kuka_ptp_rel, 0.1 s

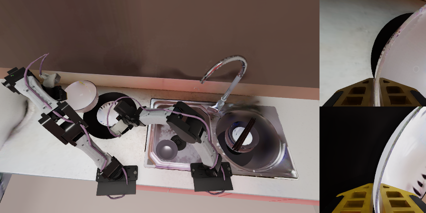R joints 60 123 82 -11 3 -87, 278 225 247, 36 50 -79, 45 65 62, 5. L joints 48 113 116 -85 26 41, 319 477 419, 41 -20 -89, 4 -97 23, 5. Camera -163 36 1095, 52 -3 -85, -4 -100 1

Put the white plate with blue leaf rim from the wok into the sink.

R: PTP_REL {A1 -0.18, A2 -4.09, A3 -4.56, A4 0.26, A5 2.52, A6 3.13}
R: GRIP(0.0)
L: GRIP(0.0)
